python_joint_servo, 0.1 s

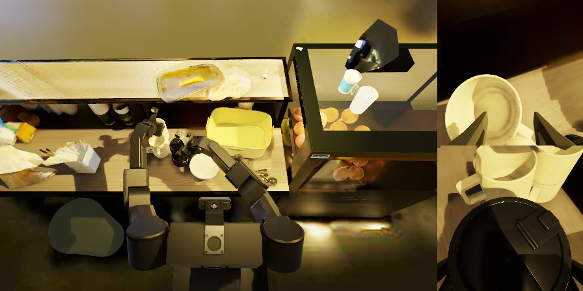R joints -46 -8 47 -58 -31 24 50, 518 193 140, 28 68 -67, 92 -39 -1, 92. L joints 41 -23 -6 63 27 -24 -60, 635 312 168, 67 -21 -72, -32 -95 -1, 44. Camera -122 -27 1280, 50 2 -87, 1 -100 -2
right.servo_j([-0.807, -0.131, 0.812, -1.007, -0.546, 0.418, 0.865])
right.gripper.move(0.092)
left.servo_j([0.716, -0.397, -0.100, 1.095, 0.464, -0.421, -1.050])
left.gripper.move(0.044)

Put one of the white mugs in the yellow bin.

right.servo_j([-0.799, -0.053, 0.737, -1.182, -0.579, 0.324, 0.998])
right.gripper.move(0.085)
left.servo_j([0.744, -0.366, -0.136, 0.976, 0.428, -0.430, -0.958])
